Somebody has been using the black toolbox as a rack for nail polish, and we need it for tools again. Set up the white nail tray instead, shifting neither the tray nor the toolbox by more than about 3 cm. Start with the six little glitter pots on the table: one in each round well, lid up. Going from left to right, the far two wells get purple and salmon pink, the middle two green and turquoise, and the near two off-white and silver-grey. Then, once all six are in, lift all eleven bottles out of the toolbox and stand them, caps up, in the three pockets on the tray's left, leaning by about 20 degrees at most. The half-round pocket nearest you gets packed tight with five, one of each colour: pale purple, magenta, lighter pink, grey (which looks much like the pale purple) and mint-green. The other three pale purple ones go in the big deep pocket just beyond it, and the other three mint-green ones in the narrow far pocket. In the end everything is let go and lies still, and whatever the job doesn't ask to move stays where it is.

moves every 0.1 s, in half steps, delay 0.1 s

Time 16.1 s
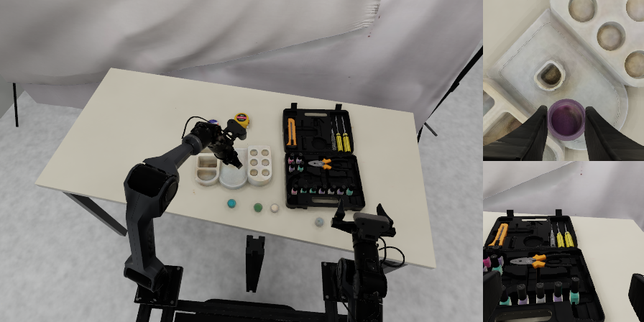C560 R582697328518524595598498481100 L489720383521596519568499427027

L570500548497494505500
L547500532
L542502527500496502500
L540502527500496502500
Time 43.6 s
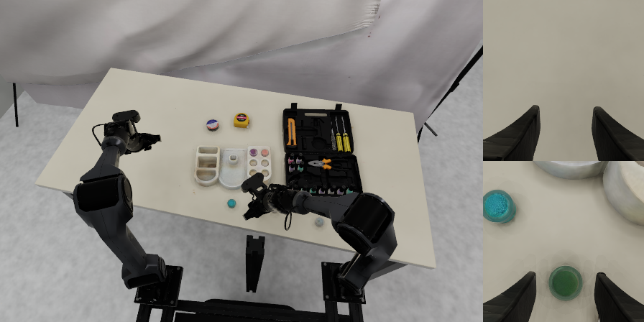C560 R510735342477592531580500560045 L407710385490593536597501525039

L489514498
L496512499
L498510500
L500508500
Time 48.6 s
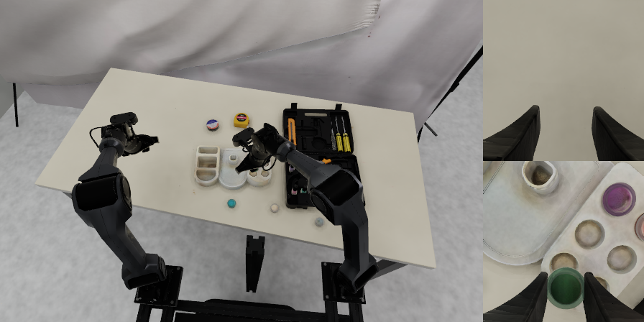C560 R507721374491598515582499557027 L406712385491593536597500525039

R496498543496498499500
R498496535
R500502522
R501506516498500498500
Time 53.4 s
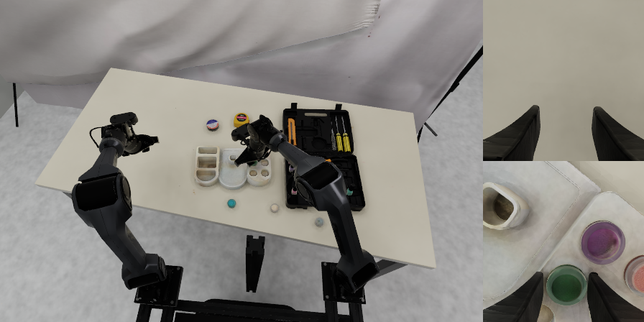C560 R506730383493599509582500557034 L406712385491593536597500525039

R477452466509492506511
R470466447509490506511
R463484433509486506506
R459490434512484508500
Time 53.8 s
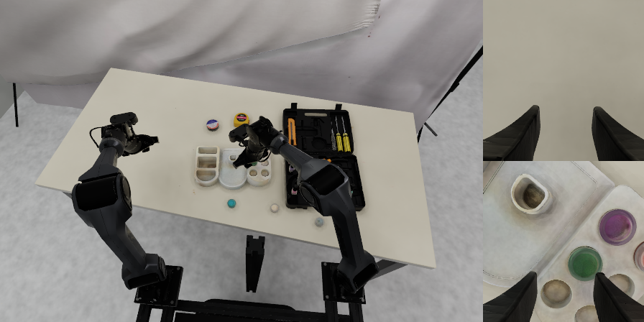C560 R503725376491599512579500562044 L406712385491593536597500525039

R460494436514484512500
R458494437515482514500
R458496439515482514500
R458498437515482514500
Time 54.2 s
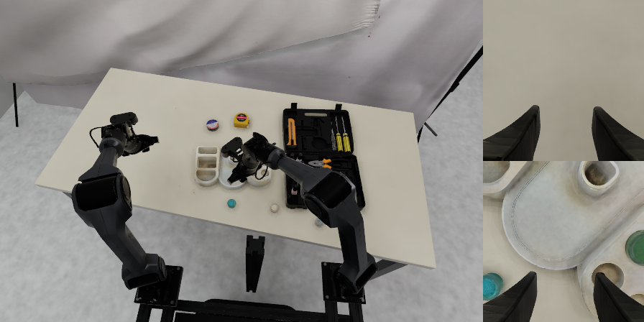C560 R497726364485598516572500569044 L406712385491593536597500525039

R458502437513482514500
R458506437513482514500
R470500461510488510500
R473504466508490511489
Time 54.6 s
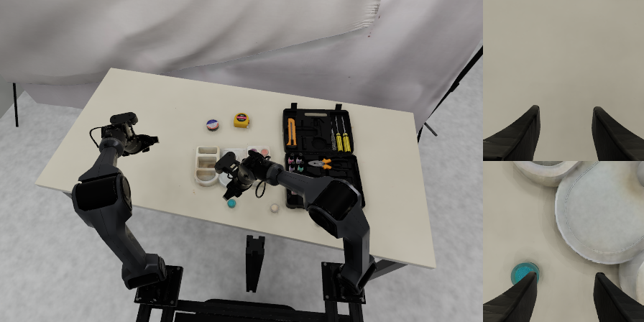C560 R491728353479596519565499576044 L406712385491593536597500525039

R476506470508492511489
R478508467508492509494
R481504475505494507500
R485506484505496507511
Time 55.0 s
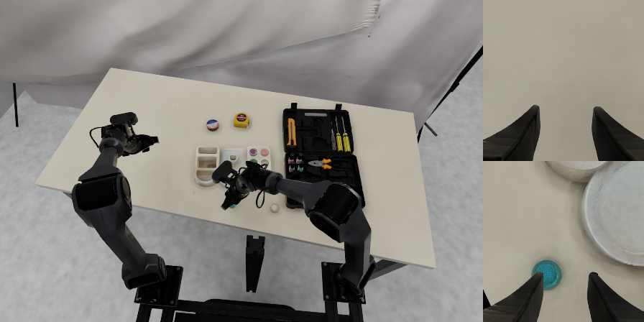C560 R488731348476595519561499579034 L406712385491593536597500525039

R490508492505498507511
R493510495505498507506
R493510495505498505500
R493510495503498506500
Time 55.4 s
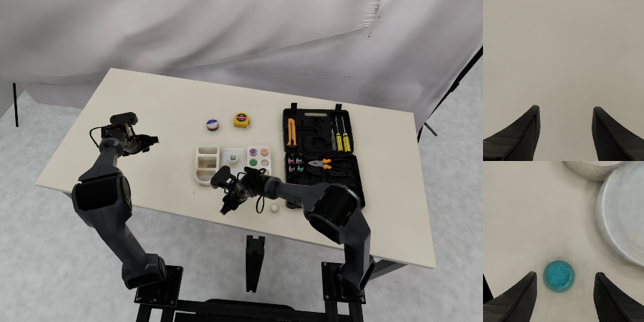C560 R488733347474594521560499580044 L406712385491593536597500525039

R493512493
R495516493503498504500
R495516495
R497512496
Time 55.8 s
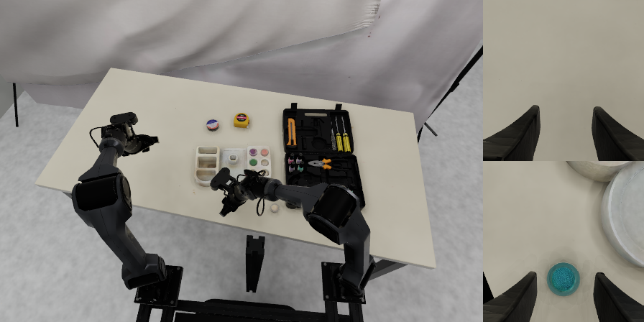C560 R487734346472594521559499580044 L406712385491593536597500525039

R500508498
R500504500
hold
hold
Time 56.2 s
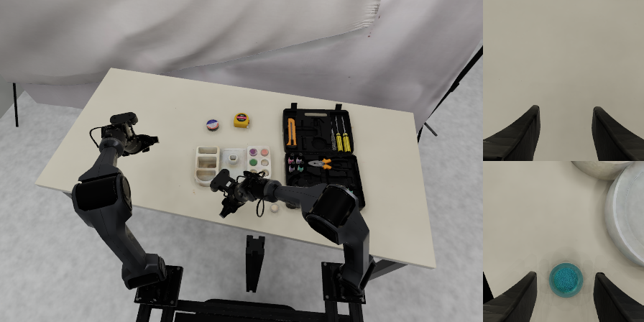C560 R486734346472594521559499581044 L406712385491593536597500525039

hold
hold
hold
R500508500
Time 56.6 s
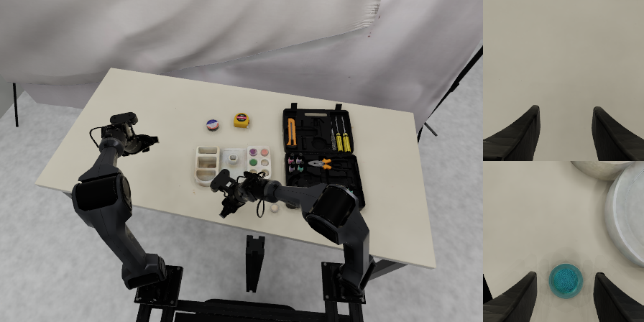C560 R486735346471593522559499581044 L406712385491593536597500525039

R502516500498500498500
R502520500
R502520500497500496500
R502514502
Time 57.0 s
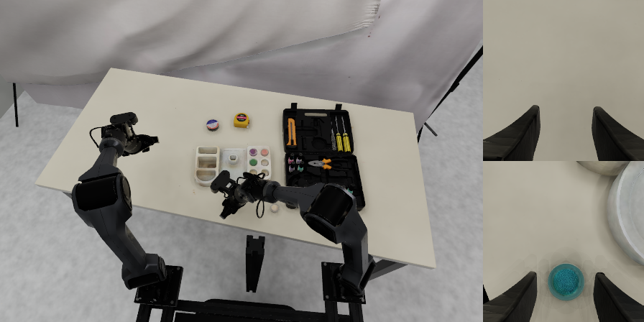C560 R487738346472594521559500581044 L406712385491593536597500525039

R500514502497500496500
R498514502
R496512503
R495502505500500500491
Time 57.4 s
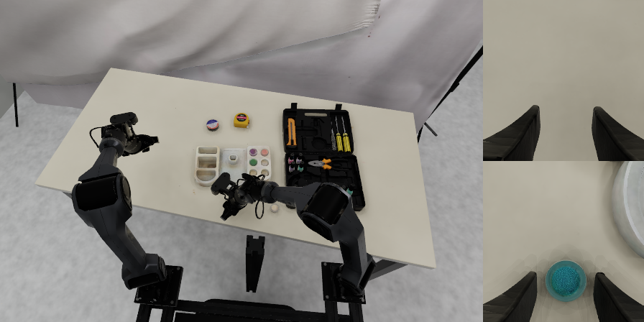C560 R488741345475595519559500580044 L406712385491593536597500525039

R493496505500500500491
R493494505500500502495
R493494505
R495494505
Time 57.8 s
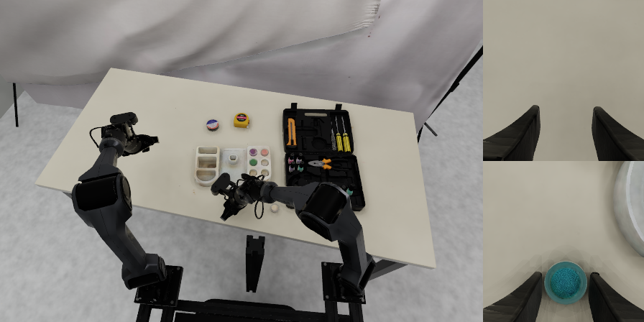C560 R487741345475595519559500581036 L406712385491593536597500525039

R497494505
R498496502500500500486
R500498502500500498486
R502500500500500498492
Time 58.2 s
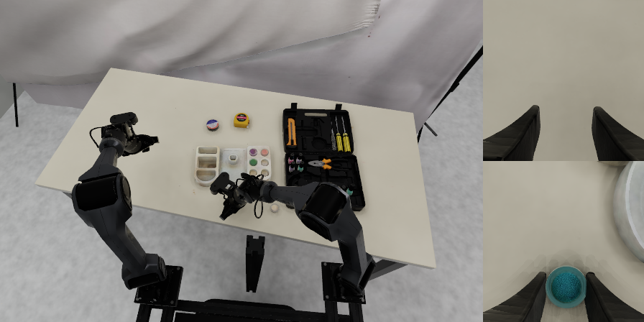C560 R486740346474595519559500581027 L406712385491593536597500525039

R502500500500500498495
R502502500500500500495
R502500500500500500495
R502500500500500500505
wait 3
R503476504500502498500
R505452505
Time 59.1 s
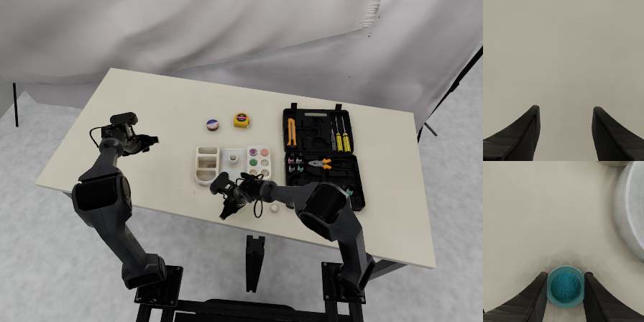C560 R487740346475595519559500581027 L406712385491593536597500525039

R516430519497506496500
R523412536500508498500
R535420548497510496500
R542434553497508494500
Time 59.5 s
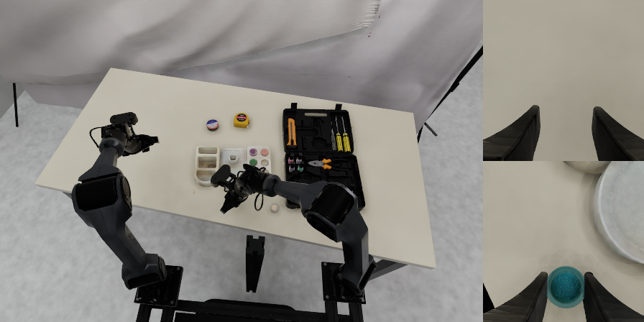C560 R490730350478596518563500578027 L406712385491593536597500525039

R549450556497508492500
R549458558497508494500
R552466560497508494500
R552472562495508495500
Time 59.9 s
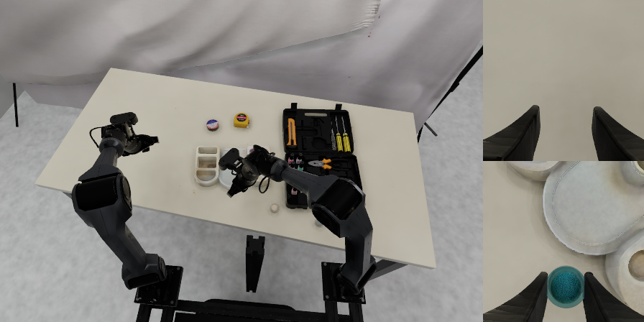C560 R498723360482597517567499574027 L406712385491593536597500525039

R552482560495508493500
R552488560493508493500
R551492558493508493500
R551494558493508493500
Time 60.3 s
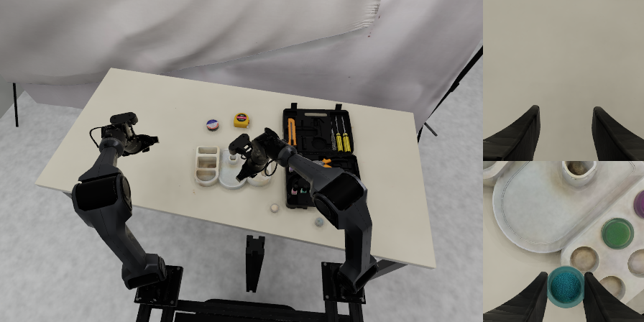C560 R507721370487598515571499570027 L406712385491593536597500525039

R535496538495504495500
R531500535495504497500
R528504531
R528506533497502496500
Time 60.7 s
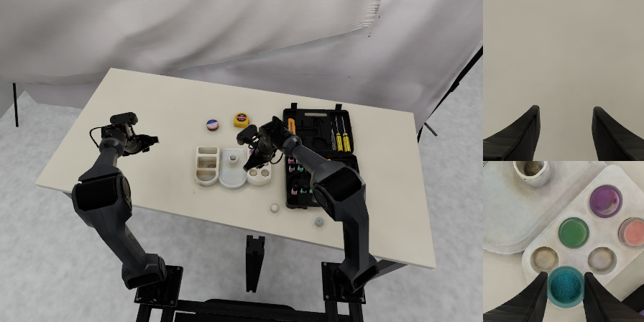C560 R513721377489599513574499568027 L406712385491593536597500525039

R523504526
R513510518
R510512512498500498500
R508516511
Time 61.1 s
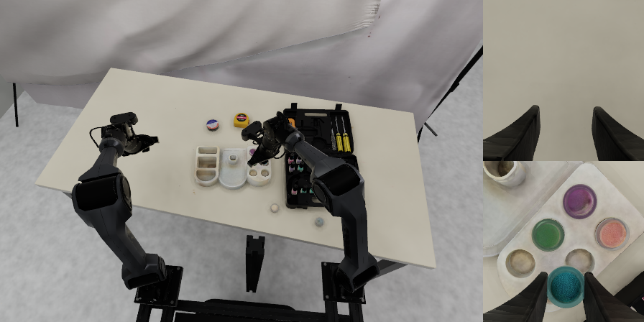C560 R516723380491599511574499567027 L406712385491593536597500525039

R506514511
R506512509
R504512511500500500500
R503512514
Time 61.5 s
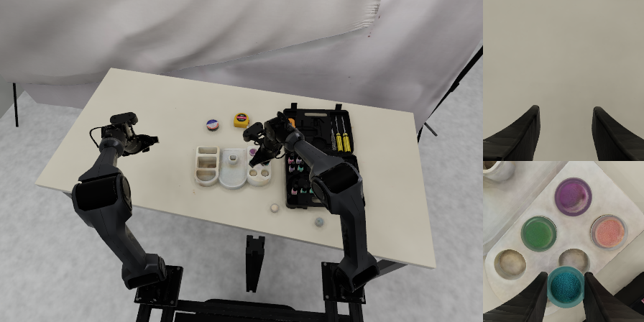C560 R517725381492599510575499566027 L406712385491593536597500525039

R502510510
R499502508
R498498509
R497498507
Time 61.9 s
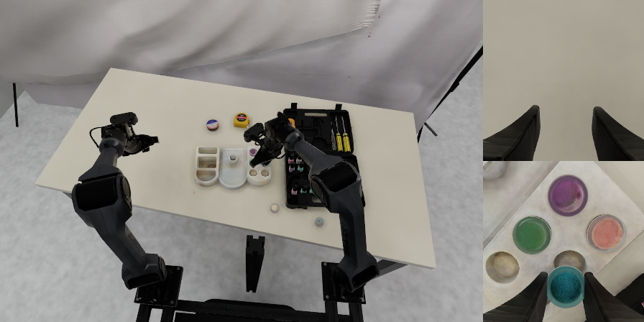C560 R518727382492599510575500566027 L406712385491593536597500525039

R497498507
R497498507
R497498507
R499498504
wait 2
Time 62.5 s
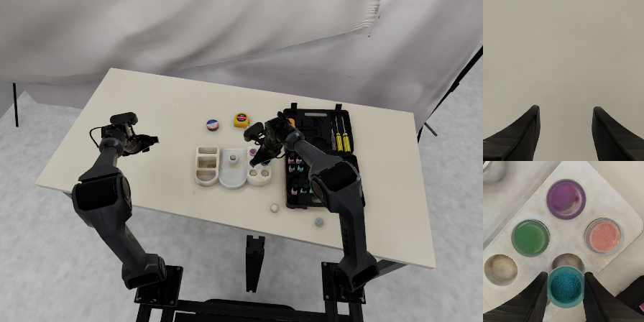C560 R518727382492599510575499567027 L406712385491593536597500525039

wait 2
R498504502
R499510504
R499514506498502498500
R497516505
R496516503
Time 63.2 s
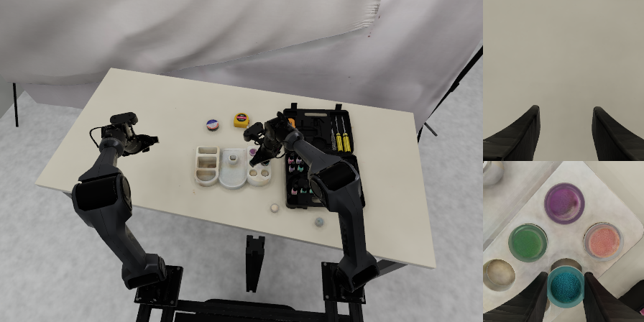C560 R517728384492599510575499567027 L406712385491593536597500525039

R498516498
R498516498498500498500
R496512499
R498506498
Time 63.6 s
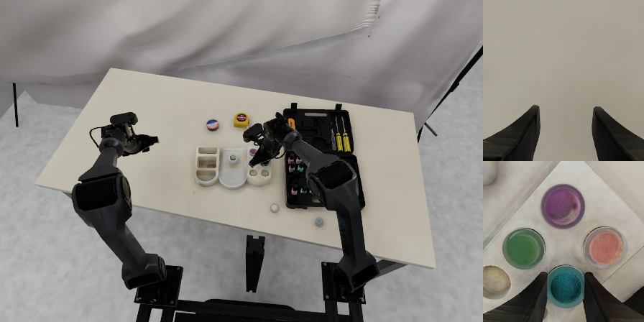C560 R517731384492599509575500567027 L406712385491593536597500525039

R498502498
R496502499
R498502498
hold
R498502498
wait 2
R498500498500500498514
R498500498500500498507
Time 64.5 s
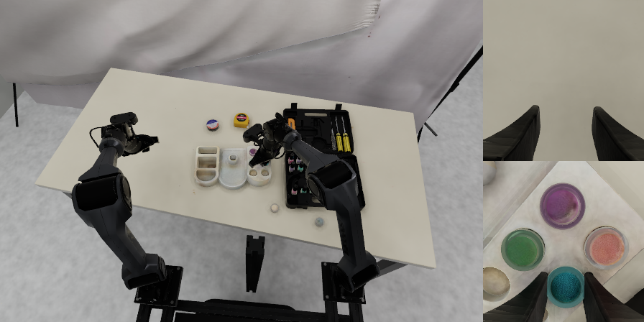C560 R517731384492599509575500566031 L406712385491593536597500525039

R500498498
R504496497
R504488497500500500500
R504480499502500502500
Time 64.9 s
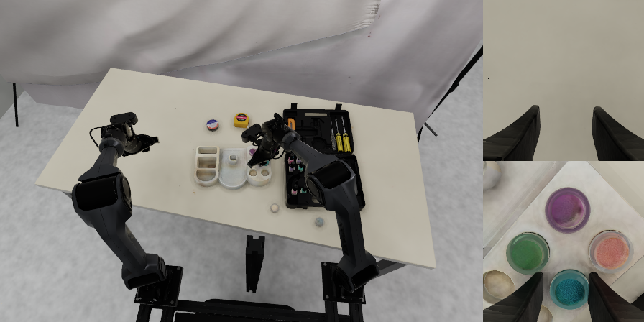C560 R516731384492599509575500566034 L406712385491593536597500525039

R506466491
R509454482503504504500
R514460457505508505511
R518476434505514505511
R519492423507518507506
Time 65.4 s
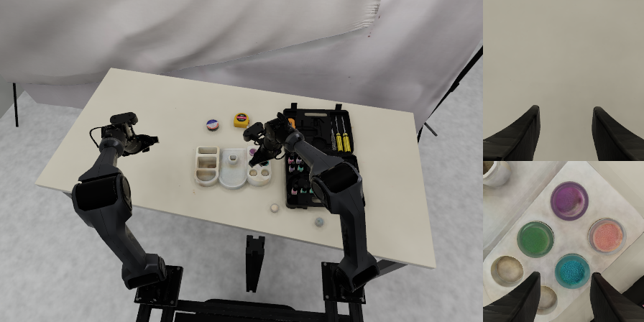C560 R518726379491599512577500563044 L406712385491593536597500525039

R515498424510520508500
R513502426512520510500
R515504428512522510500
R517506428514522510489
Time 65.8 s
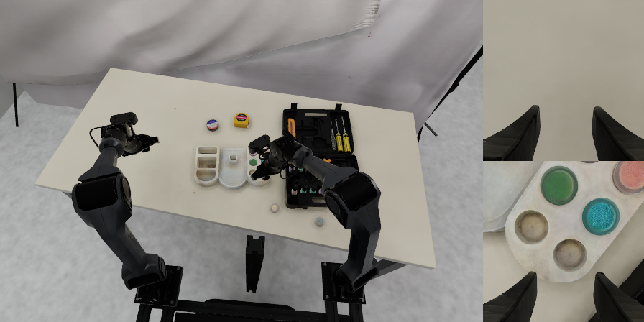C560 R520727365488598518584501554044 L406712385491593536597500525039

R518508430514524510489
R518510430514522510494
R518510432514522508500
R512506455511514506500
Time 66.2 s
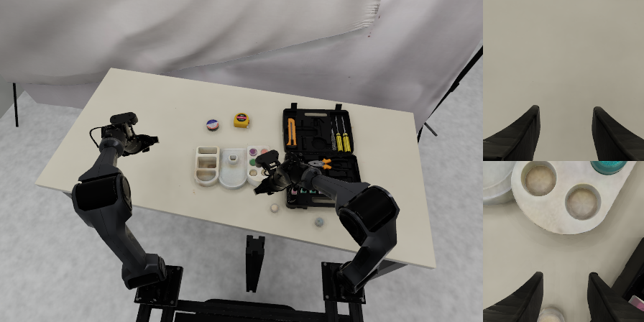C560 R523729353486596526591502542034 L406712385491593536597500525039

R511506461509512504500
R512508465509508504500
R513510461509510504500
R511508470507508503500
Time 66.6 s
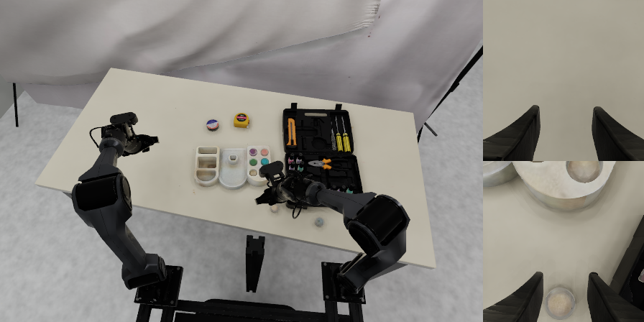C560 R524731347486594531593502536034 L406712385491593536597500525039

R508510478504506501511
R505510485504502501511
R506512487504502501506
R508512486
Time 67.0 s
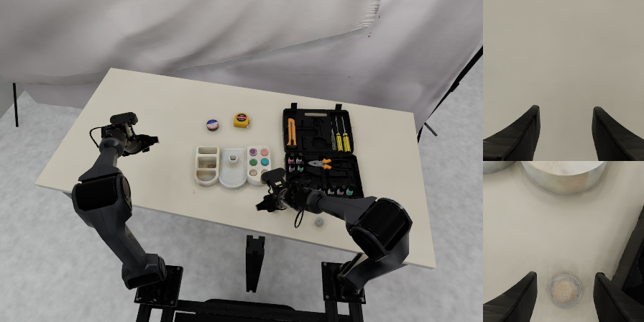C560 R524733344486593533594502534044 L406712385491593536597500525039

R508514486
R508514486502502500500
R508514488
R508512490
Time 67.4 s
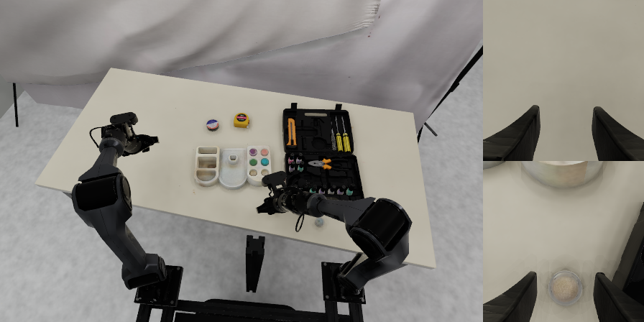C560 R524734343486593535595503532044 L406712385491593536597500525039

R507510493
R507508493
R509508492
R509508494
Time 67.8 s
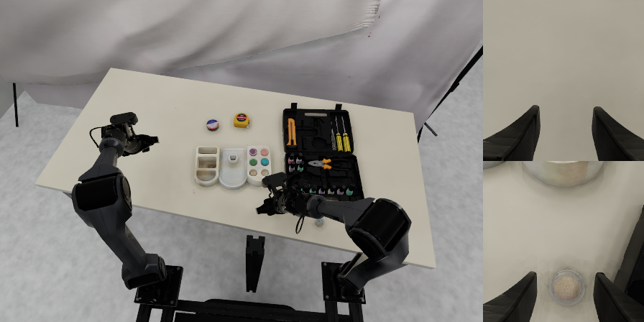C560 R524735343485592535595503531044 L406712385491593536597500525039

R509508494
R507506495
R503504495
hold
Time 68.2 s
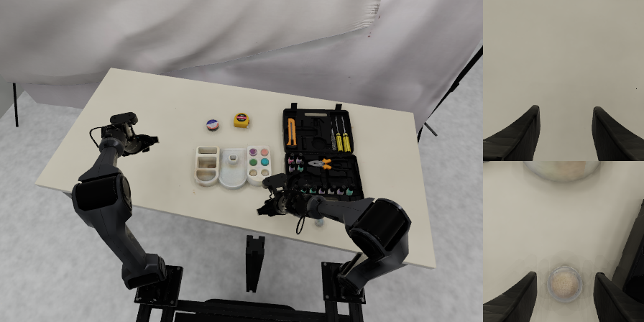C560 R525736342486593535595502532044 L406712385491593536597500525039

hold
hold
R500506500
R498512498497500496500
R498510498
